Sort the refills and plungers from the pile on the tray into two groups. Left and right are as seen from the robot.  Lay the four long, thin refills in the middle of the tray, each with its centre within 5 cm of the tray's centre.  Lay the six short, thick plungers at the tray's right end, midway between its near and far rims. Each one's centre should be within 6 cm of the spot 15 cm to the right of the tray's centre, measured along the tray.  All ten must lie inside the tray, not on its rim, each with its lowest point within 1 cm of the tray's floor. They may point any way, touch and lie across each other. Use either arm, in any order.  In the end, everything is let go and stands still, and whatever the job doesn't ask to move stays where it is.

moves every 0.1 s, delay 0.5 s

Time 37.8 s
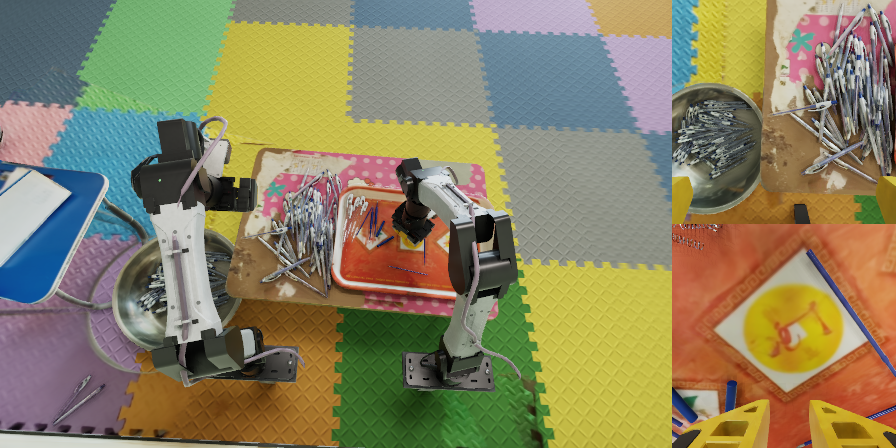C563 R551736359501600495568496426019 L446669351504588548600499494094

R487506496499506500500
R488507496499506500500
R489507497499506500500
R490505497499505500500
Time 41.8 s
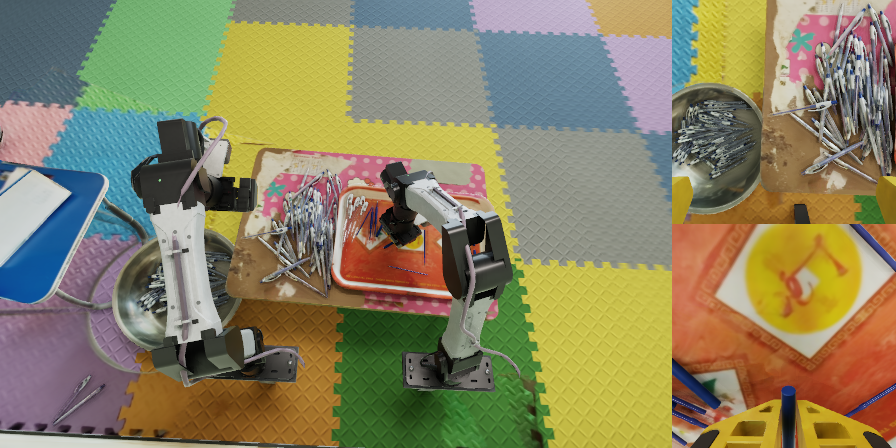C563 R544736357500600497553497415006 L446669351504588548600499494094

hold
hold
R515500498500493500495
R530500496500486500495
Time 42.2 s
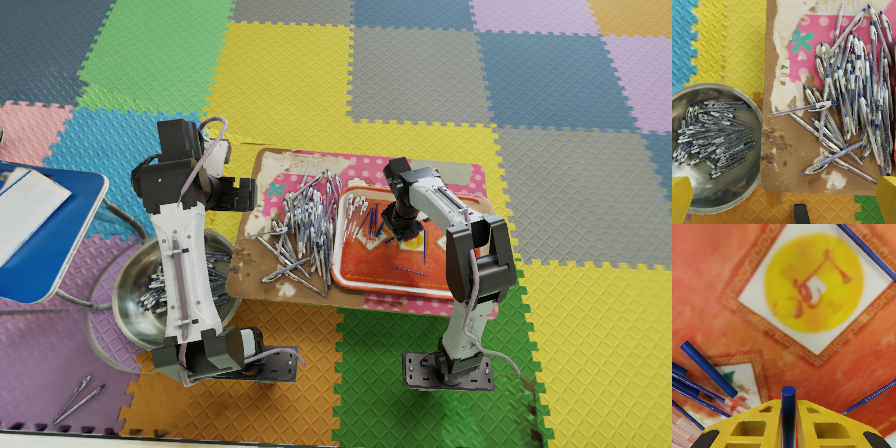C563 R544733359499600500553501415006 L446669351504588548600499494094

R530501494500485500495
R532505489498481499495
R534508487497477499495
R529508489497480499495
R530507489498478500495
R533507488498476500495
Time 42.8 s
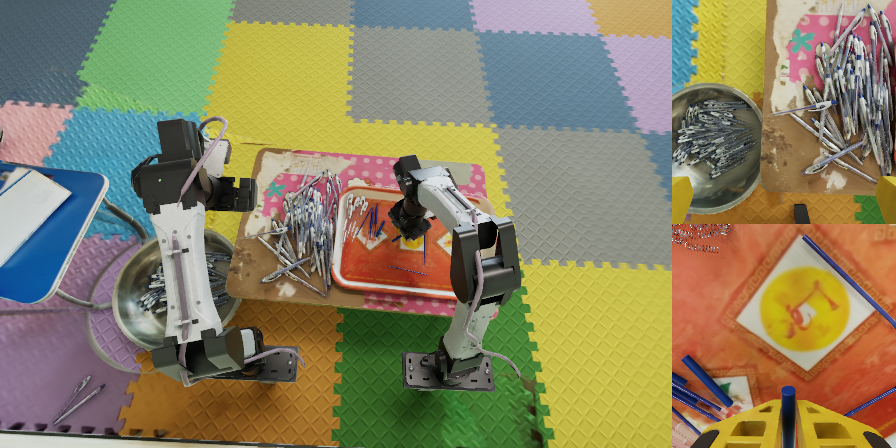C563 R552731360499600502558502419006 L446669351504588548600499494094

R528507489498480500495
R529507489498478500495
R532507489498476500495
R527507489498479500495
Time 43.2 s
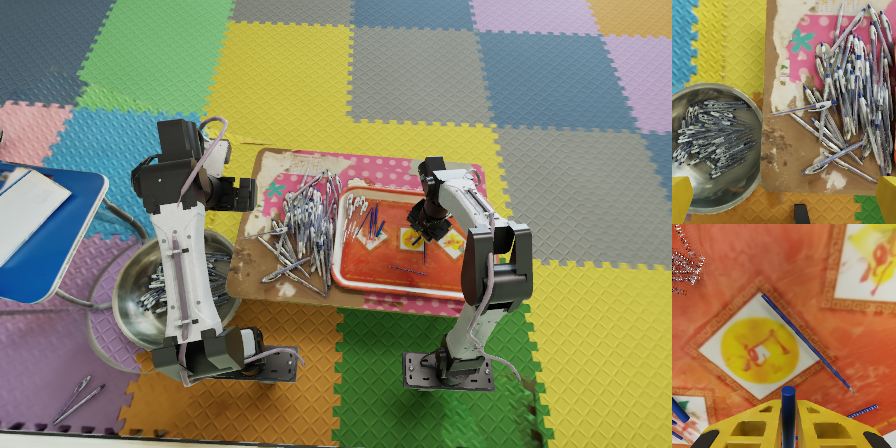C563 R562732358499600501572501430006 L446669351504588548600499494094

R525511490498477500495
R524515490498474500495
R529517489498472500495
R527518488497472500495
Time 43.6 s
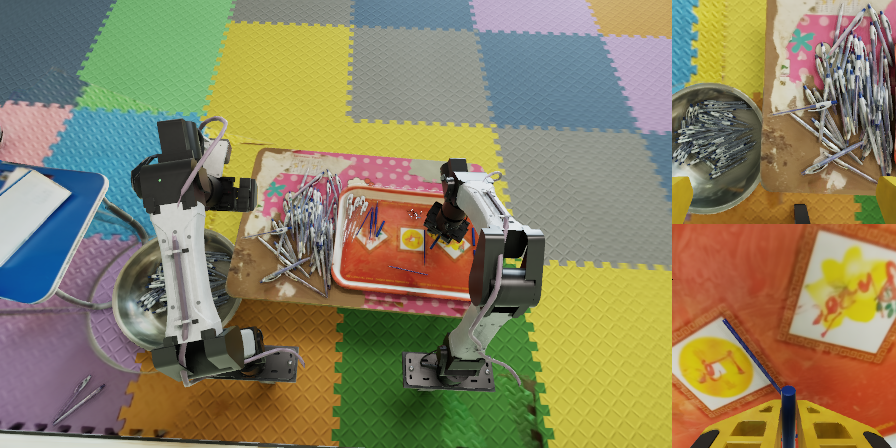C563 R574732356499600501583501445006 L446669351504588548600499494094

R518517488496477500495
R510522489495482501495
R506526490495488501495
R504529489495491501495
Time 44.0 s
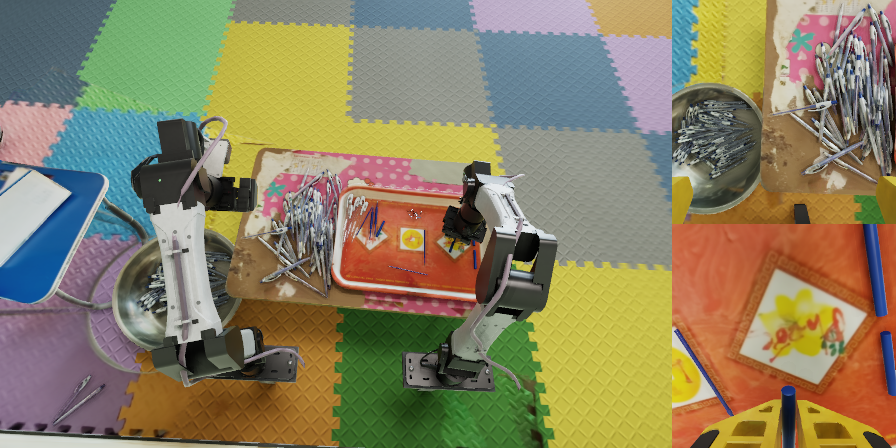C563 R584733355500600502593501463006 L446669351504588548600499494094

R502530488494494502495
R501528487493495502495
R501526488493496502495
R500526488494497502495
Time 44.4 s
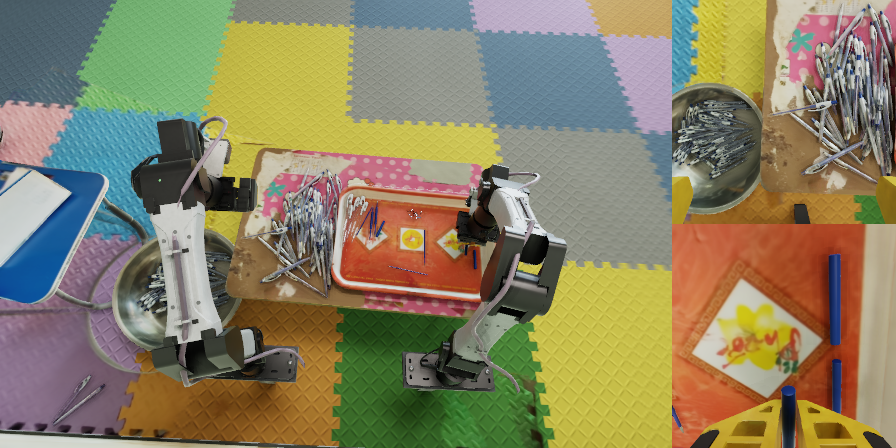C563 R590734355501600505598500481006 L446669351504588548600499494094

R500526488494497502495
R499525488494497502495
R498522488494498502495
R497520488494499502495
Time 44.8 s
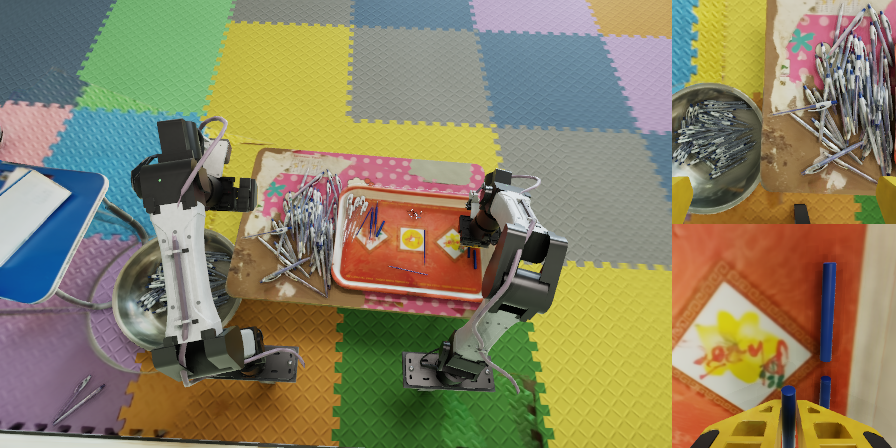C563 R592738355501600504599500486006 L446669351504588548600499494094

R496519489494499502495
R496518489494500502495
R496518489494500502495
R496518489494500502495
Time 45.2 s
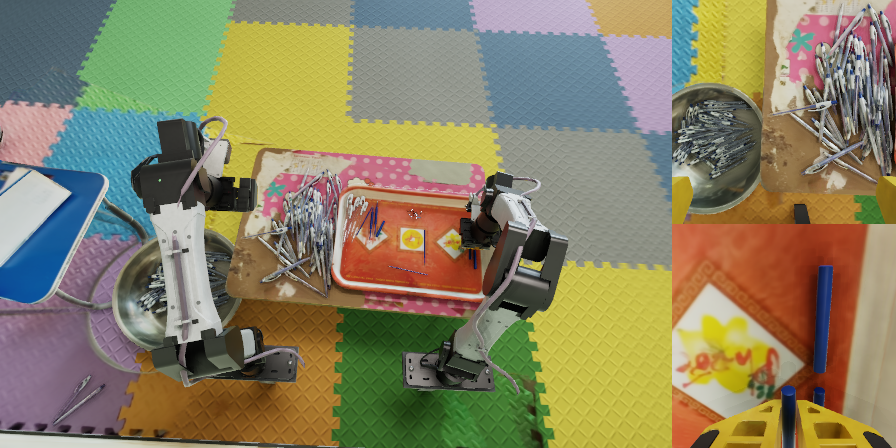C563 R593740355501600504599500488006 L446669351504588548600499494094

R497515491495500502495
R498508495
R499503498
hold
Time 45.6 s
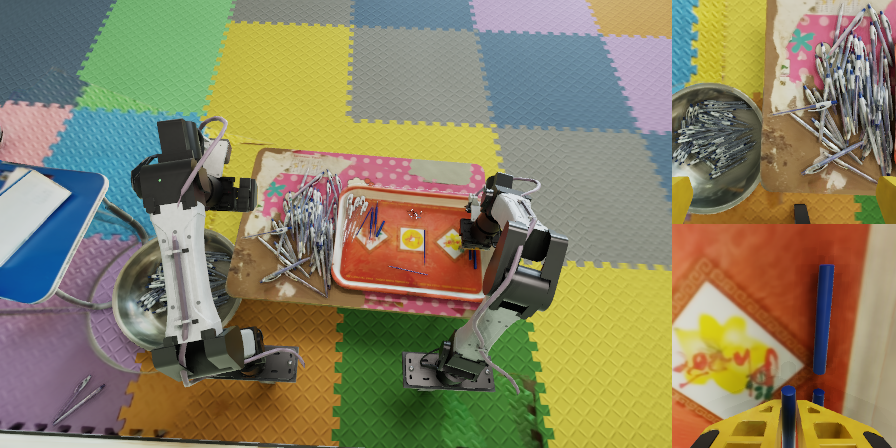C563 R593741354501600503599500489006 L446669351504588548600499494094

hold
hold
R500500500500500500514
R500499500500500500506
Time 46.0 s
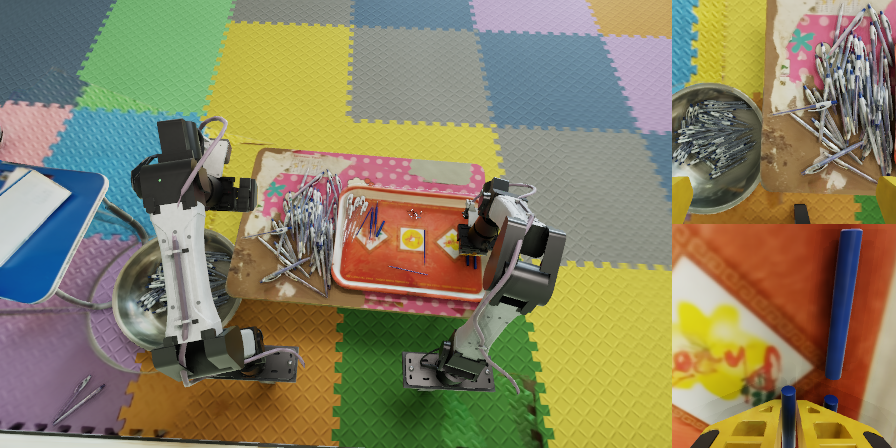C563 R593744352499600499599501489006 L446669351504588548600499494094

R496478500
R493456501
R481457509503500498500
R471464524510500496500
R460477520508501497500
R457485515505502499500
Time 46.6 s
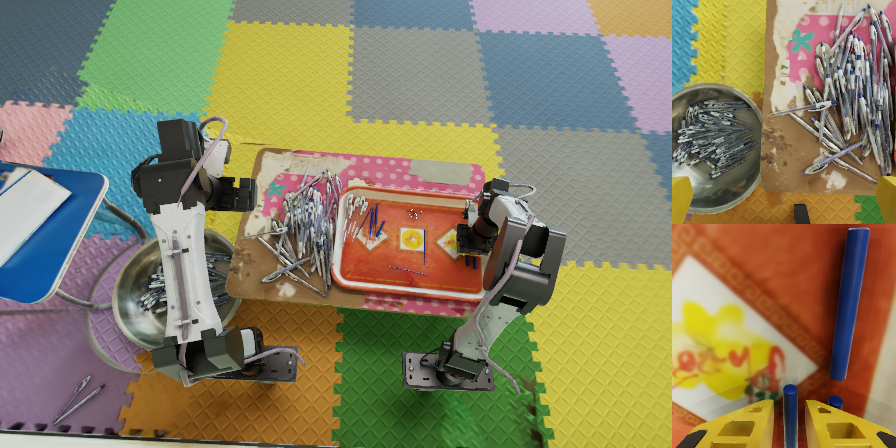C563 R592744350498600497599502489012 L446669351504588548600499494094

R457485514505504499500
R457485513505504499500
R455485514505504499500
R455485515505505500500
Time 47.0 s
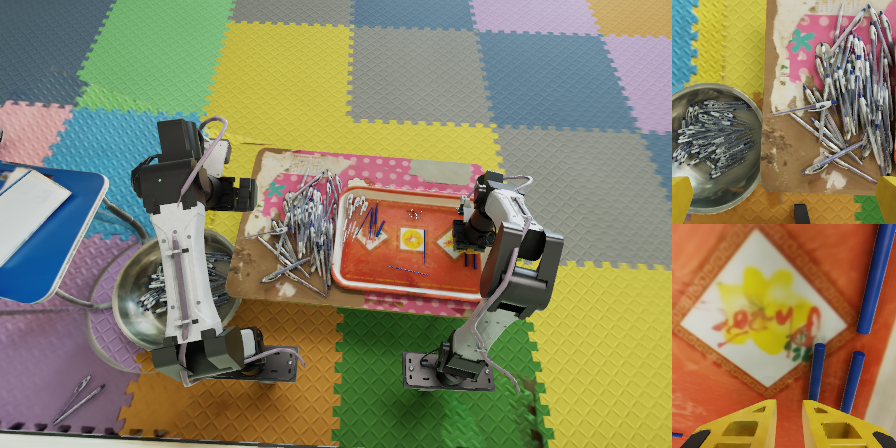C563 R584737351498600495600501492012 L446669351504588548600499494094

R455486515505505500500
R455489514503505500500
R453492512502504500500
R454494512502504500500
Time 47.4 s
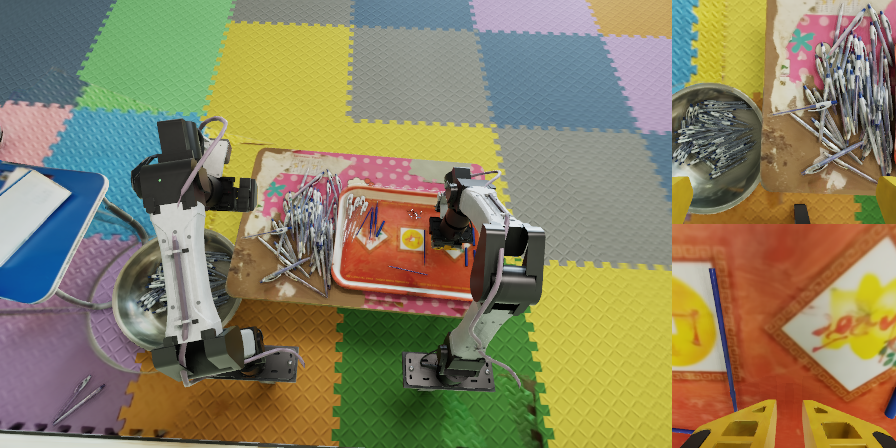C563 R570737353499600495600501492012 L446669351504588548600499494094

R453493511502504500500
R453492512502504500500
R455492511502504500500
R467493509503504501500
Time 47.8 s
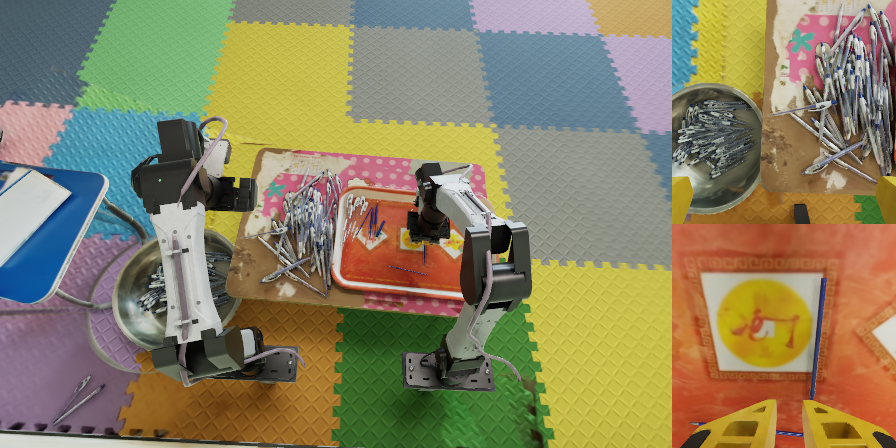C563 R556735356499600497600500491012 L446669351504588548600499494094

R474498508503504501500
R477501507502503501500
R475503507502502501500
R476502507503502501500
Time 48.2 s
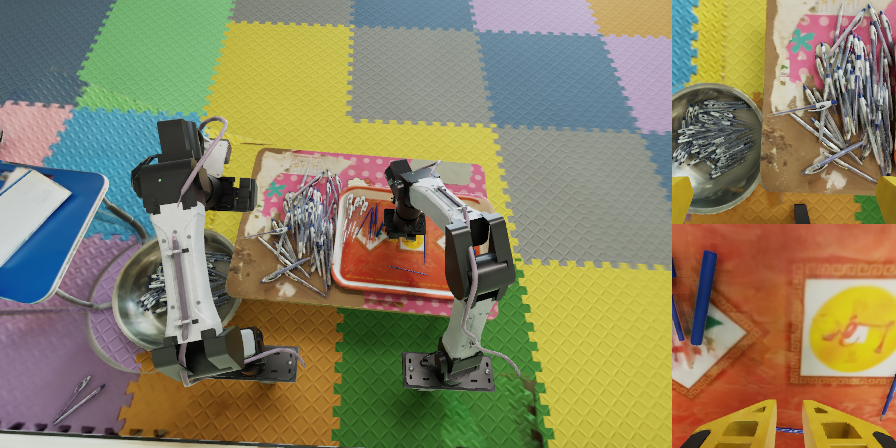C563 R542735358500600497600500491012 L446669351504588548600499494094

R478499508503502501500
R481498508503501501500
R482498508503501501500
R483498507503501501500
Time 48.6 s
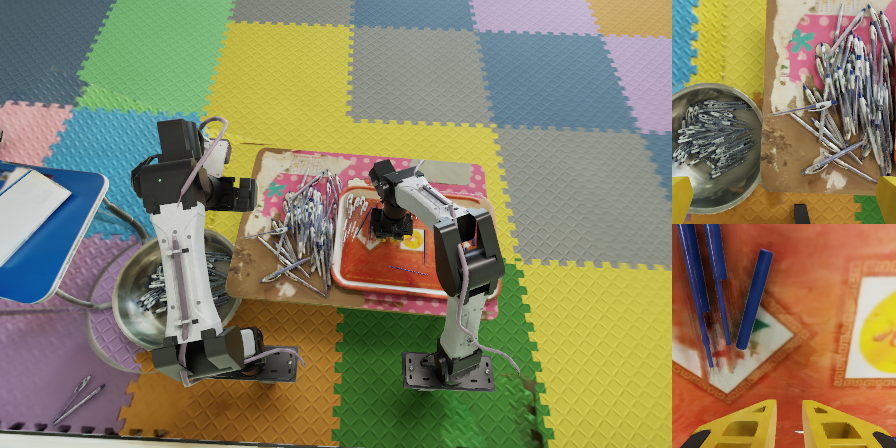C563 R537738358501600496599499489012 L446669351504588548600499494094

R482497508503501501500
R483497508503501501500
R485496508503500501500
R488495507503500501500
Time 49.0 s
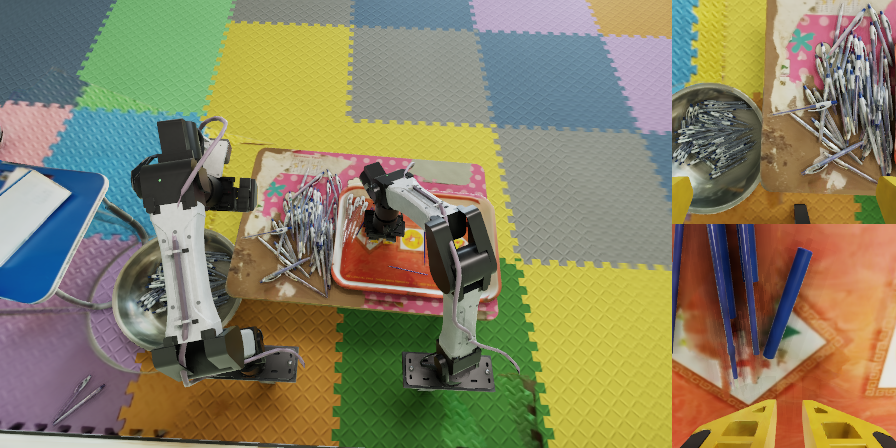C563 R533740358501600496599499488012 L446669351504588548600499494094

R489493507503500501500
R489493507504500501500
R489493507504500501500
R490493506503500501500
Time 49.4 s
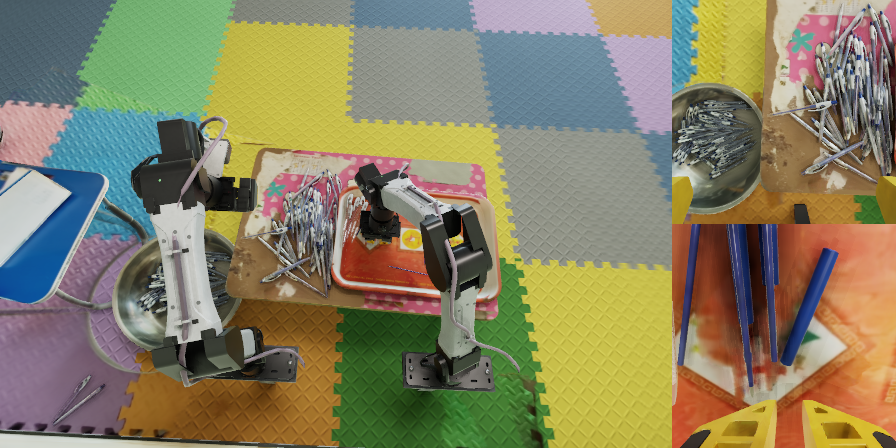C563 R531741359501600496599498488012 L446669351504588548600499494094

R493494505
R496497503
hold
hold
hold
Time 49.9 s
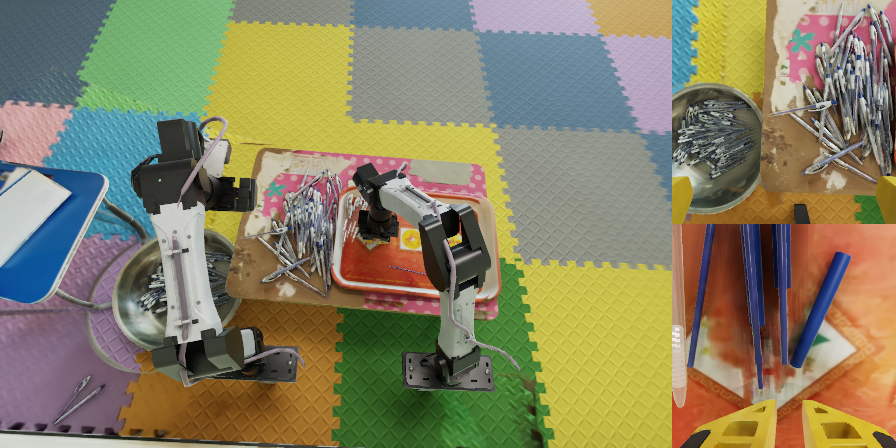C563 R529740360500600497599499488012 L446669351504588548600499494094

hold
hold
R499503501
R498506501
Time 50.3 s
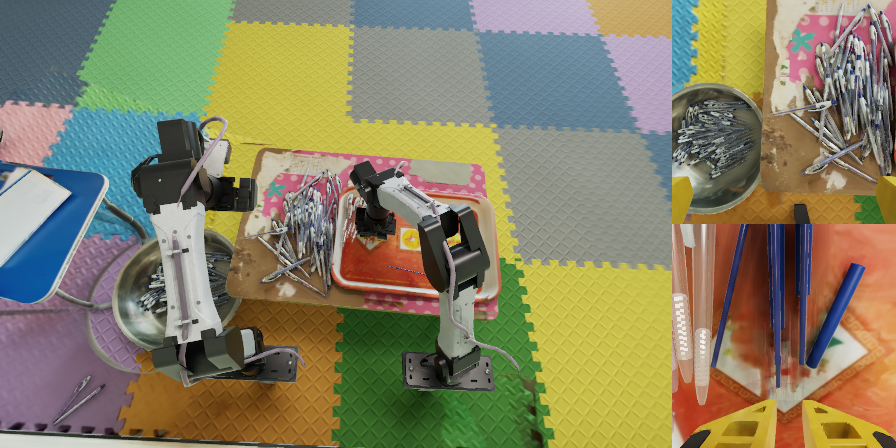C563 R528739361500600499599500487012 L446669351504588548600499494094

R498508501
R498509503
R498512504
R498516504
R499516501499500500500
R501516497497500499500
R502512496497500499489
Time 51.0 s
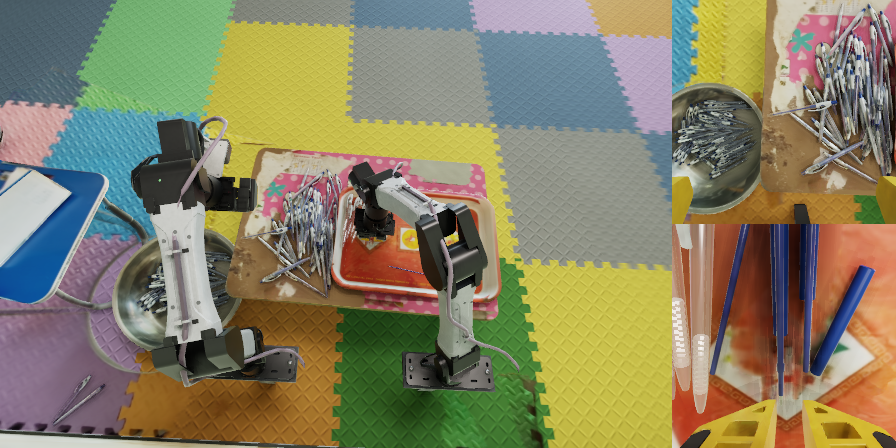C563 R527741361500600498599500488012 L446669351504588548600499494094

R502512496497500499489
R503512495497500499500
R503512495497500499500
R503512495497500499500
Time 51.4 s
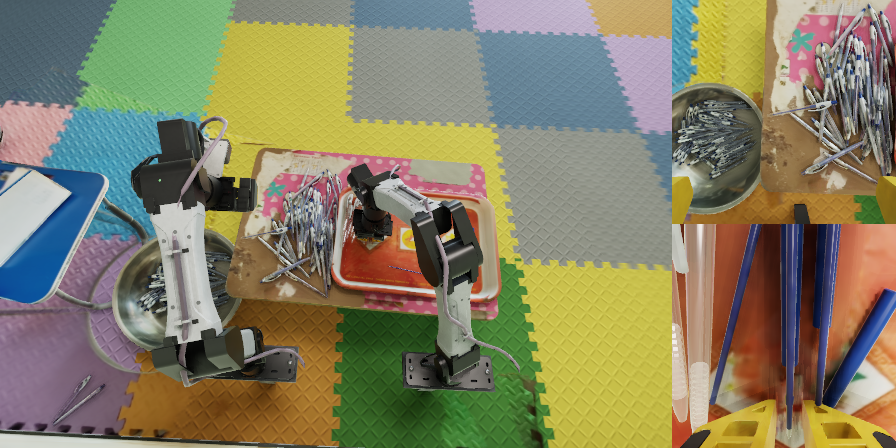C563 R527744362500600499599500487012 L446669351504588548600499494094

R504493492498500499499
R506474488500500500499
R518465482
R527458479503500502499
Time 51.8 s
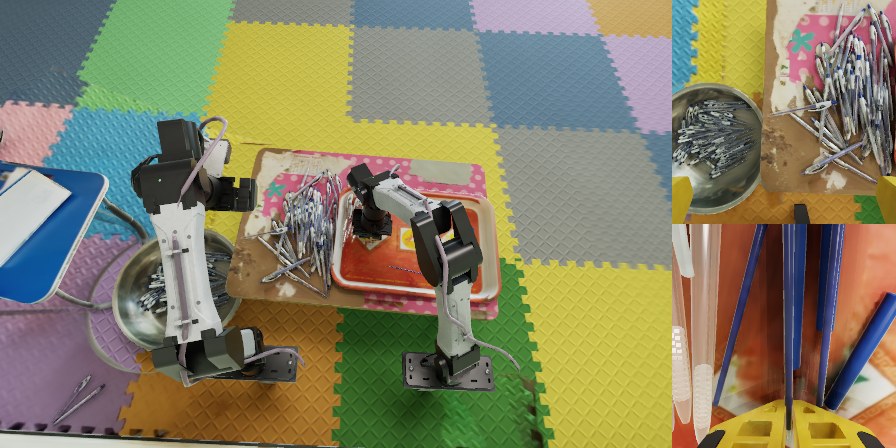C563 R527744363500600499599500488002 L446669351504588548600499494094

R523468484503500502499
R517483491
R510496494
R509499494
R508498495
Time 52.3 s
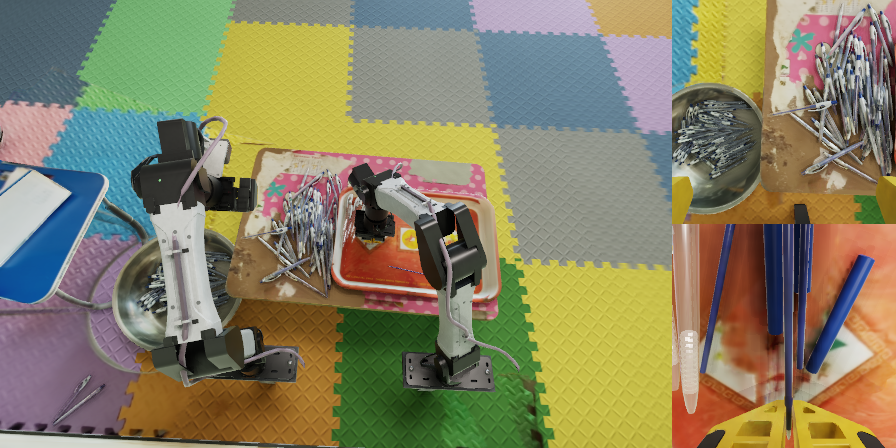C563 R529738358501600498599499488002 L446669351504588548600499494094

R506496497
R503495499
R501496499
hold
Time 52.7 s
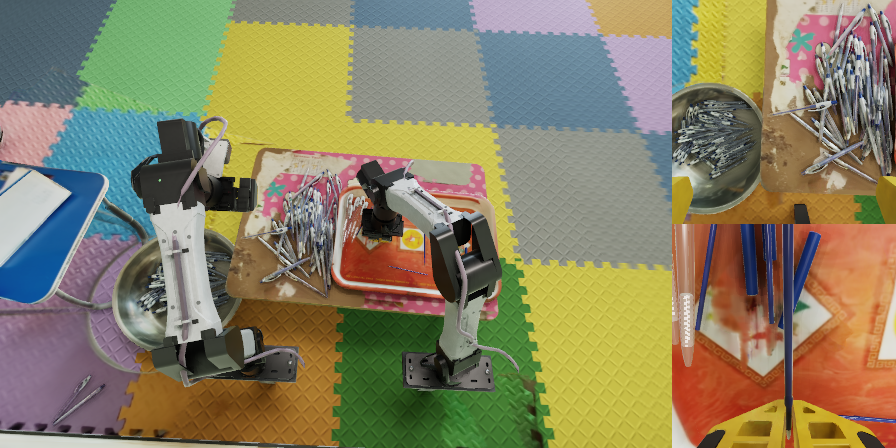C563 R532734356500600498599499488002 L446669351504588548600499494094

hold
hold
hold
R514501495
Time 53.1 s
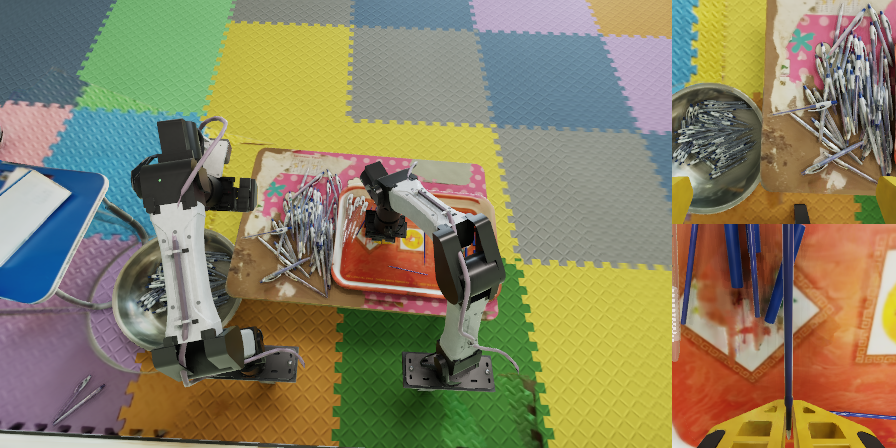C563 R534733356500600499599500488002 L446669351504588548600499494094

R528501491
R536499490
R535502492
R533508492502497501499
R531511491501496501499
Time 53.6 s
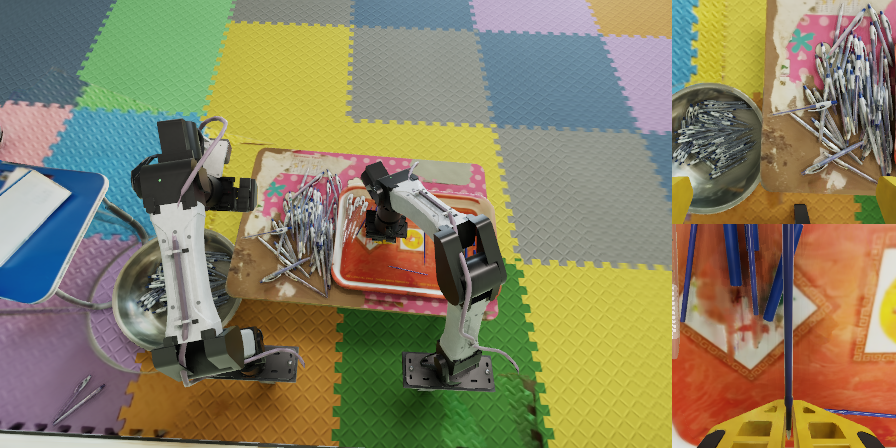C563 R535734354500600498599499488002 L446669351504588548600499494094

R526510491500496500499
R514506496500496500499
R508508499501496500499
R505512501501497500499
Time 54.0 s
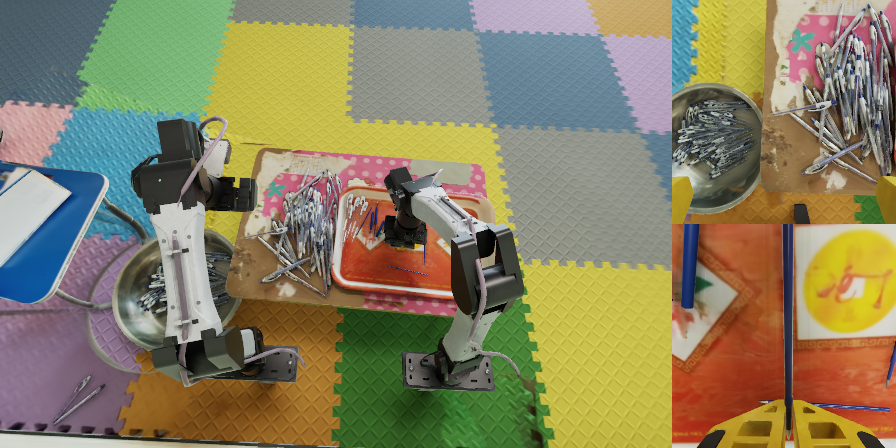C563 R548734351500600499599500485002 L446669351504588548600499494094

R506513499
R505512499
R505511499
R504511499
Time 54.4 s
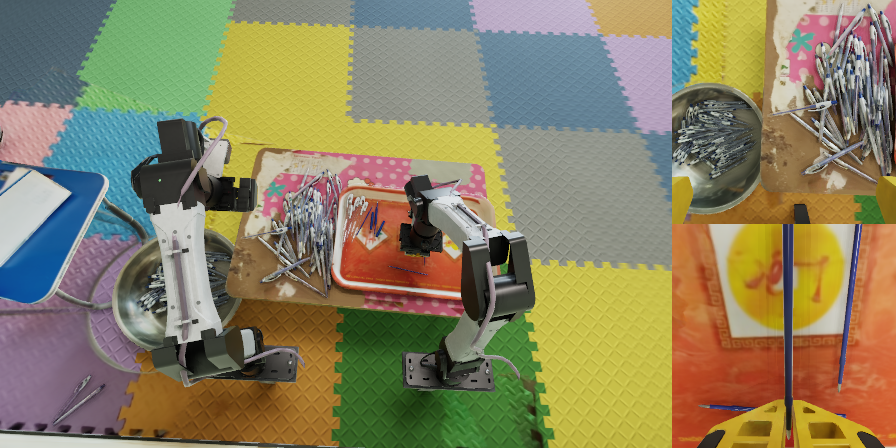C563 R555737348500600499599500487002 L446669351504588548600499494094

R504512499
R504512499
R504512499
R502510499
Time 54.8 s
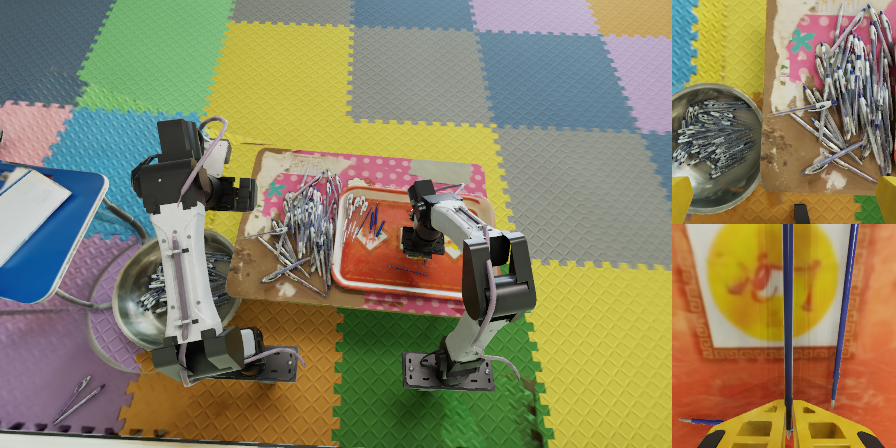C563 R557740347500600499599500488002 L446669351504588548600499494094

R501508499
R500507500
R500507500
R500507500
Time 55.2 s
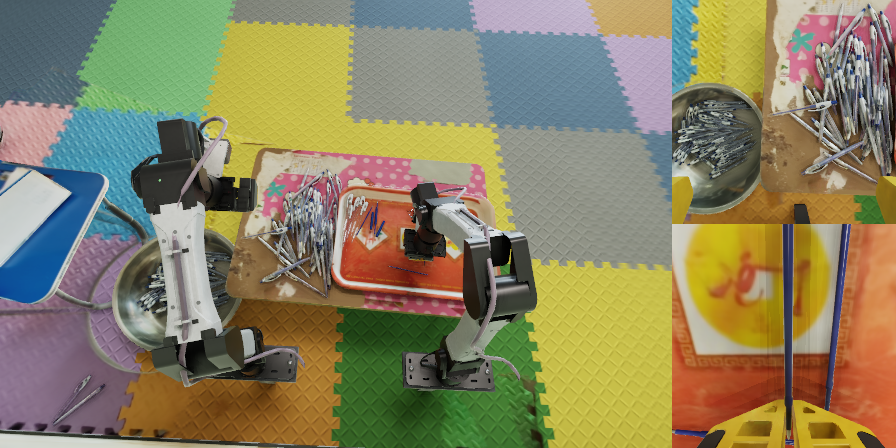C563 R558742347499600500599501488002 L446669351504588548600499494094

R500507500
R500507499
R501505499
R500502500
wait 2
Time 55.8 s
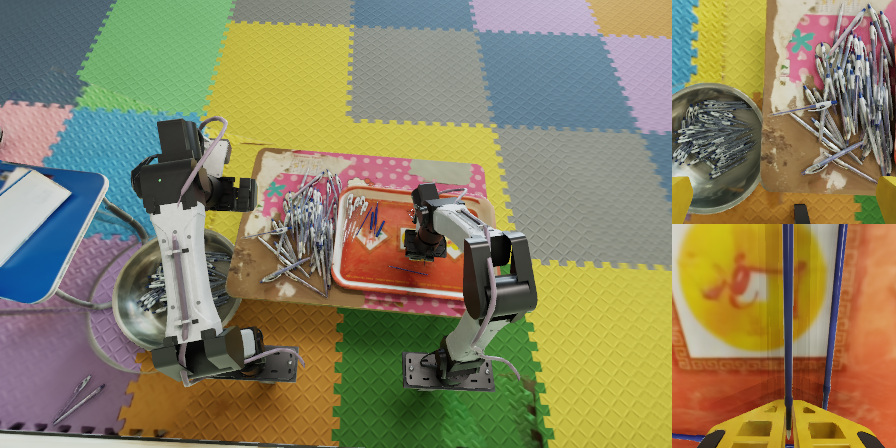C563 R558743347499600500599501489002 L446669351504588548600499494094

hold
hold
R500499501500500500514
R500499501500500500513
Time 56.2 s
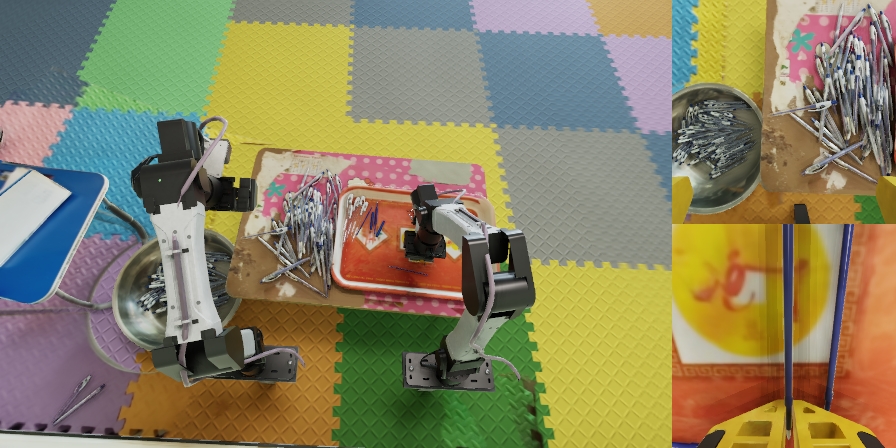C563 R558744347500600499599500489002 L446669351504588548600499494094

R498477504500502500509
R495455507500504500500
R486459526504507501500
R477471542508511501500
R478485533506510501500
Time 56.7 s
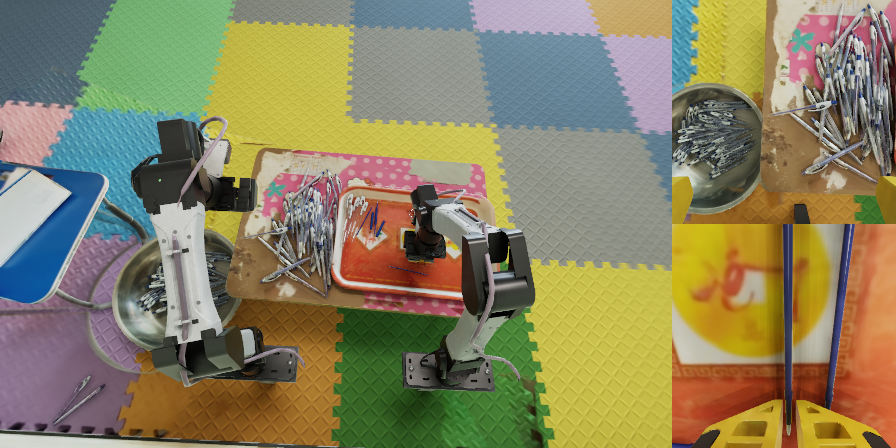C563 R558744347500600499599500489013 L446669351504588548600499494094

R476496527501511500500
R475497529500512500500
R477496529501510501500
R477495528502511501500
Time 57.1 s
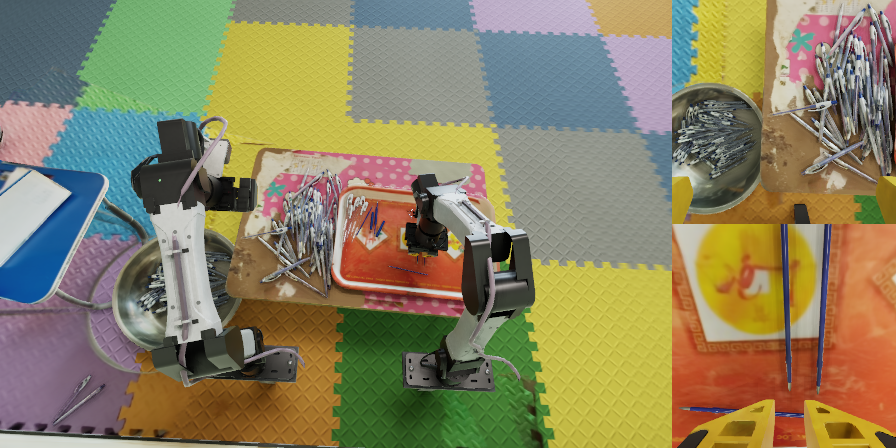C563 R557734353500600499599500484014 L446669351504588548600499494094

R478495527501511501500
R476495527502510501500
R481496518501508501500
R483500511501507501500
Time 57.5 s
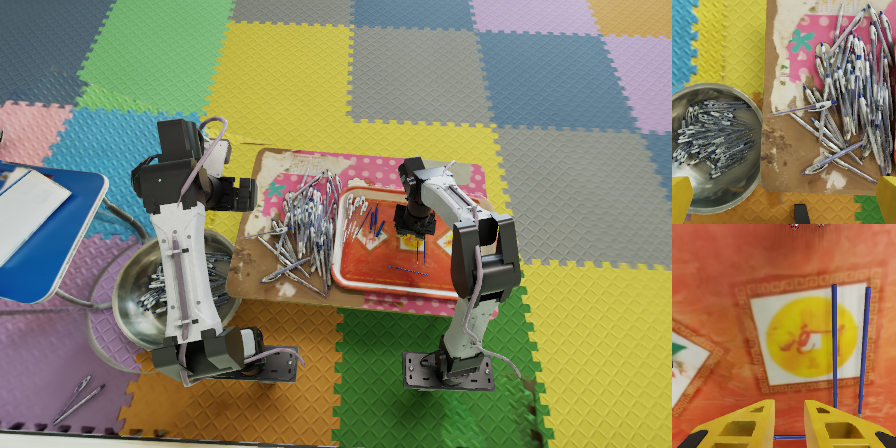C563 R550735362500600498597500475014 L446669351504588548600499494094

R484503508501506501500
R483505507501505500500
R484505507501505501500
R486503508502504501500
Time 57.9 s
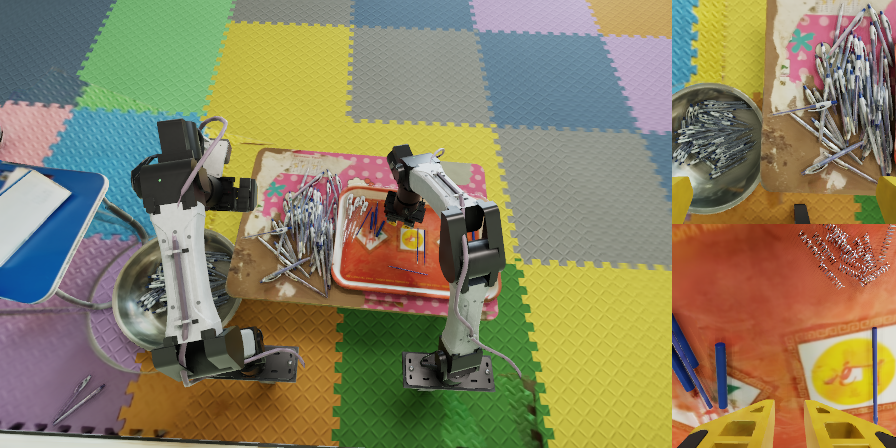C563 R545735370500600498594500466014 L446669351504588548600499494094

R487501508502504501500
R486501508502504501500
R486501508502503501500
R487501507502503501500
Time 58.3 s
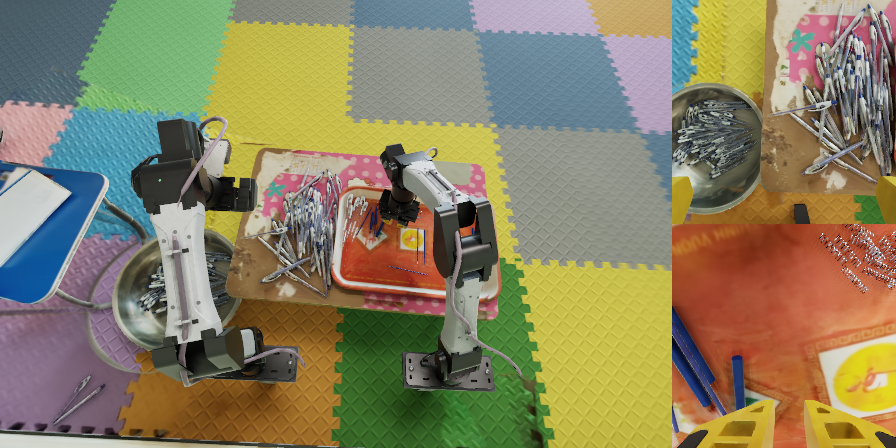C563 R543738370500600497592498462014 L446669351504588548600499494094

R489499506502502501500
R490497506
R491496505
R491496505
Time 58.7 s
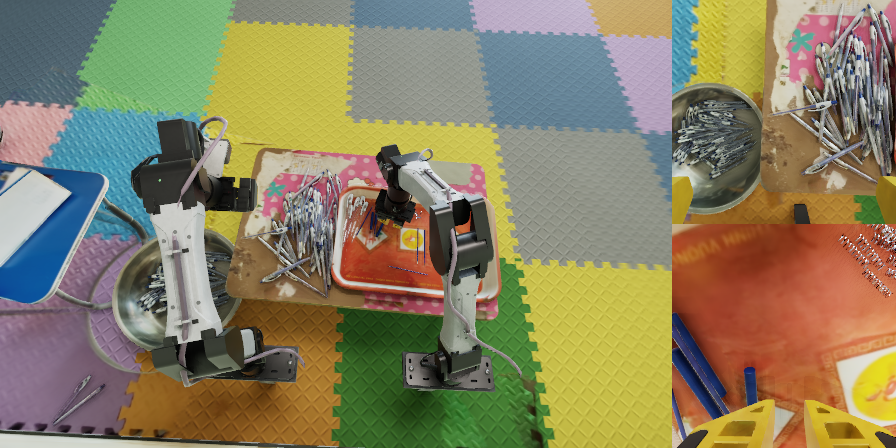C563 R541740372500600497591498459014 L446669351504588548600499494094

R491496504
R491496504
R493497503
R497498502
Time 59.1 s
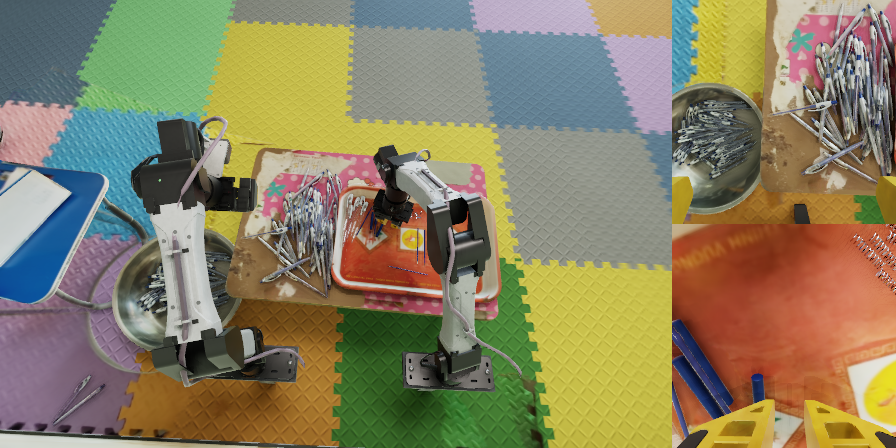C563 R540740372500600497590498457014 L446669351504588548600499494094

R499500501
hold
hold
R498503501
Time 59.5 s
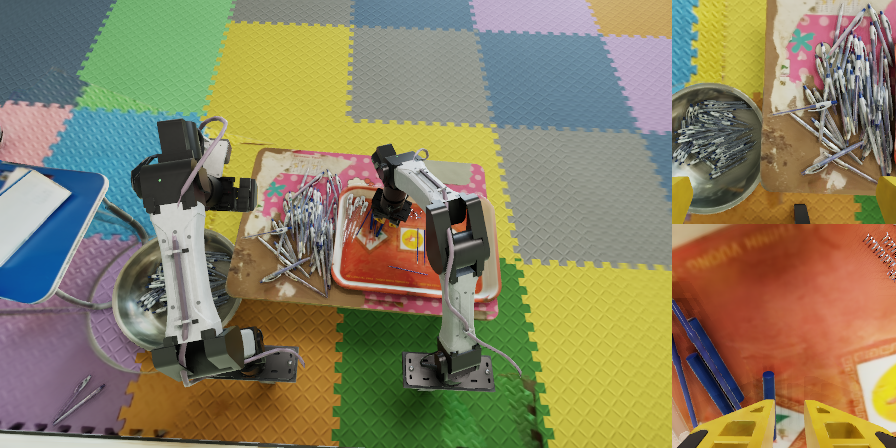C563 R538740373500600498591499458014 L446669351504588548600499494094

R496506501500501500500
R496508501
R497509501
R499512502
R499516502498500500500
R500517499497500499500
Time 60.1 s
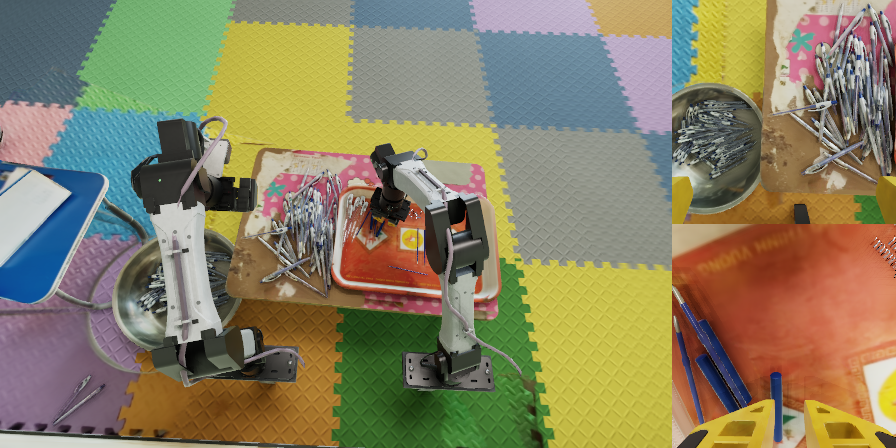C563 R538740374500600499590500457014 L446669351504588548600499494094

R501515497496500499500
R501513496497500499493
R501513496497500499493
R503513494497500499500
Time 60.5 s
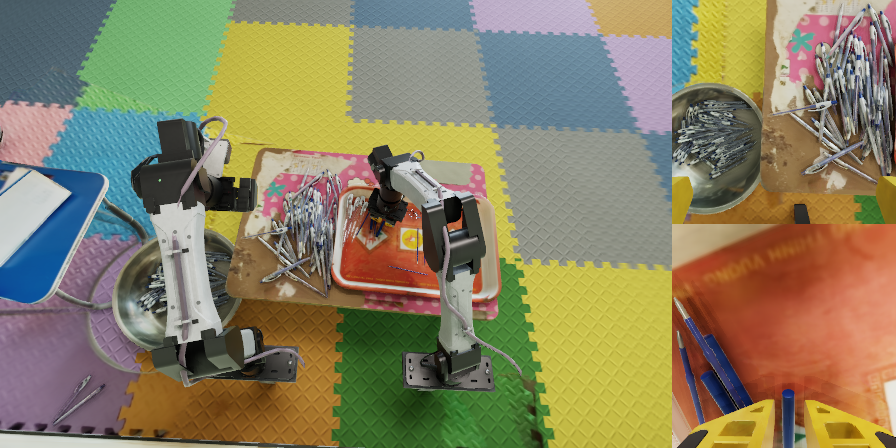C563 R537744375500600499590500456014 L446669351504588548600499494094

R503513494496500499500
R503513494496500499500
R503513494496500499500
R503513494496500499490
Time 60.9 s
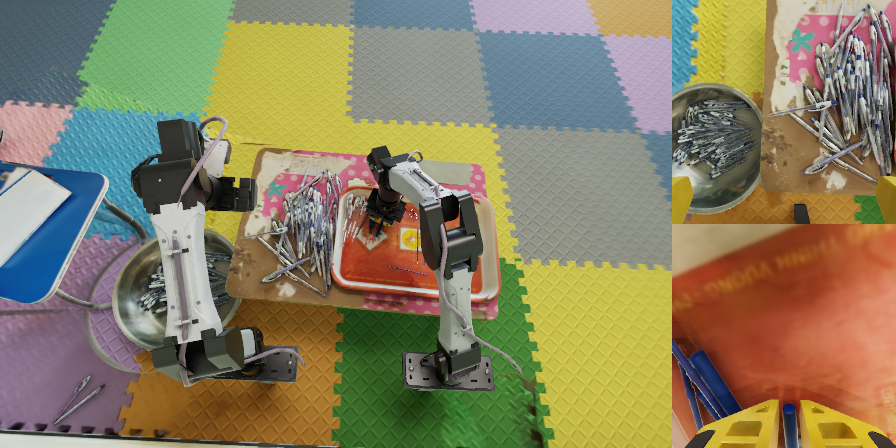C563 R536744376499600499590500456006 L446669351504588548600499494094

R503513494496500499494
R503513494496500499495
R503513494496500499495
R503513494497500499495
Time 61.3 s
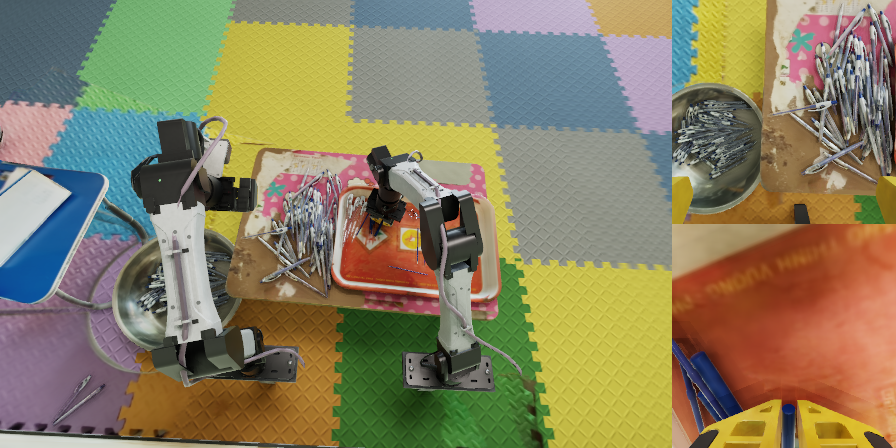C563 R536744376499600499590500456006 L446669351504588548600499494094

R503494491
R505475487499500500495
R515466480
R524458476503500501495
R521464480503500501495
R517478488
R511492492
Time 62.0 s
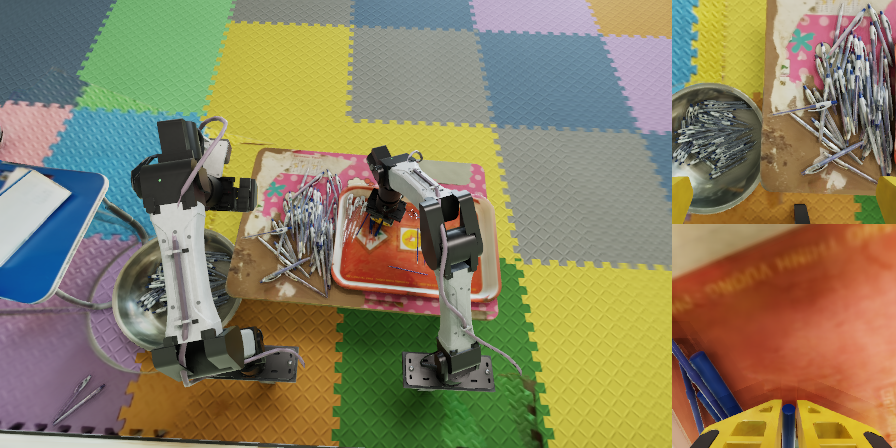C563 R537744374501600496590498456006 L446669351504588548600499494094

R509497491
R509496492
R509496492
R507494495
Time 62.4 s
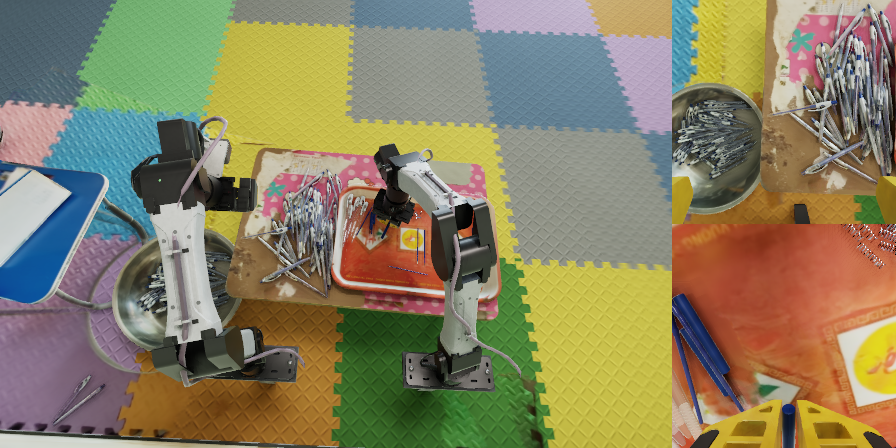C563 R540734370499600500590501456006 L446669351504588548600499494094

R504493498
R502495499
R501498499
hold
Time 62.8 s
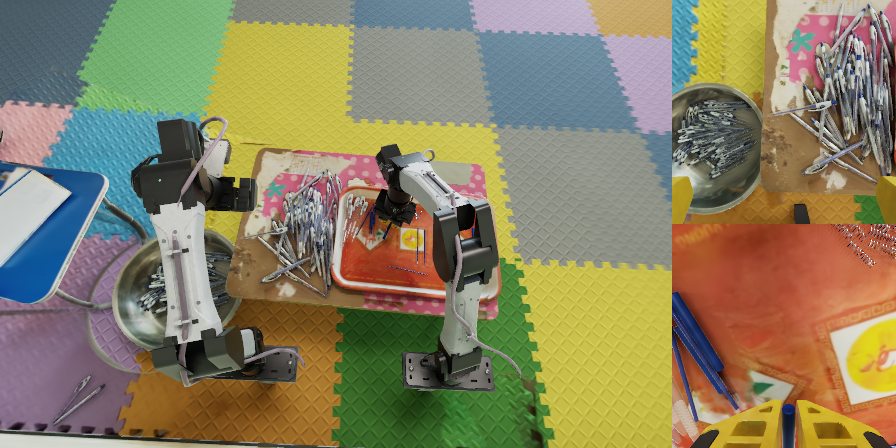C563 R541735368500600498590499456006 L446669351504588548600499494094

hold
hold
hold
R515501501500497500495
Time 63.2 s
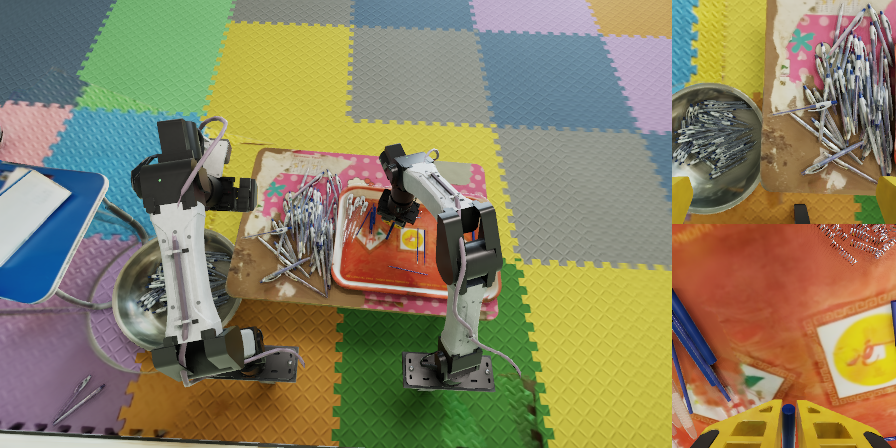C563 R542733368500600499590500457006 L446669351504588548600499494094

R530501501500495500495
R541500503500492500495
R531498503501492500495
R529498504502490500495
R532498504502489500495
R539499505502489500495
R530499505502490500495
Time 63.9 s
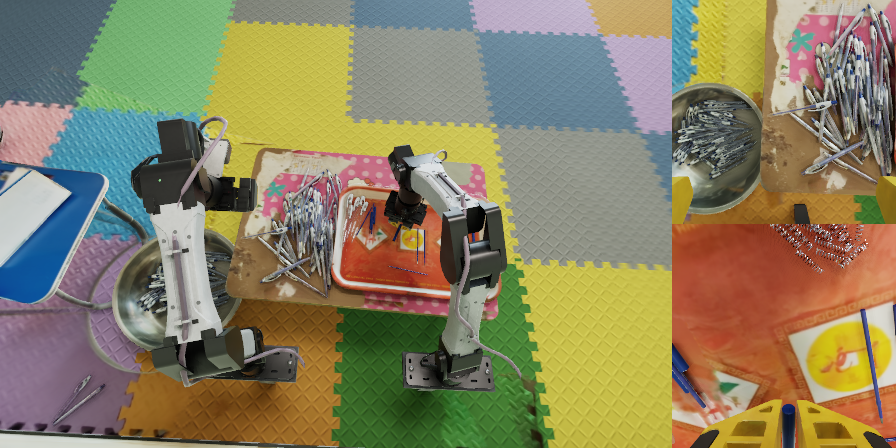C563 R551734367500600497591499458006 L446669351504588548600499494094

R529499505502489500495
R533499505502488500495
R540499506502488500495
R531499506502490500495
